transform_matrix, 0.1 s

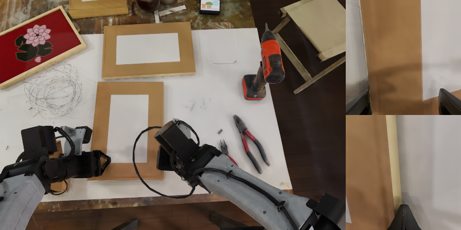R 243 13 20, 21 35 -91, -7 -93 -37, 0. L 242 216 34, 26 -35 -90, -6 -94 35, 66. Camera 132 0 702, 34 -2 -94, -5 -100 0
right matrix: 0.975 -0.075 0.210 0.243 -0.146 -0.925 0.350 0.013 0.168 -0.371 -0.913 0.020; gripper: 0.000
left matrix: 0.964 -0.063 0.260 0.242 0.034 -0.935 -0.353 0.216 0.265 0.348 -0.899 0.034; gripper: 0.066

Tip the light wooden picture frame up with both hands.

right matrix: 0.992 -0.025 0.122 0.226 -0.076 -0.896 0.438 0.038 0.098 -0.444 -0.891 0.021
left matrix: 0.958 -0.130 0.257 0.241 0.023 -0.854 -0.519 0.168 0.287 0.503 -0.815 0.098; gripper: 0.065
